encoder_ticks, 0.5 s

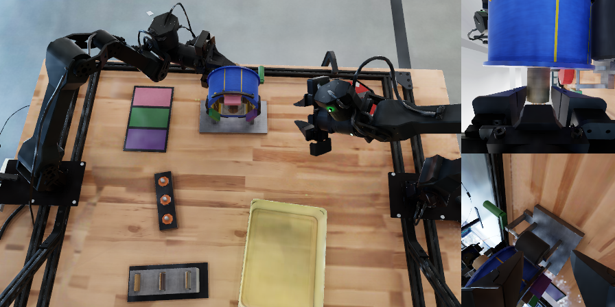R joints -24 78 35 -2 12 131, 175 -152 114, 47 55 -69, -76 -14 -64, 39. L joints 52 137 73 65 70 -90, 289 18 129, -32 -95 1, 1 -1 -100, 30. Camera -232 -10 863, 37 3 -93, 4 -100 -1
1779,2930,2445,2027,2190,3533,39,2635,3607,2882,2788,2839,1024,30

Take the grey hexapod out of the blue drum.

1954,3092,2514,2146,2468,3577,40,2635,3607,2882,2788,2839,1024,0
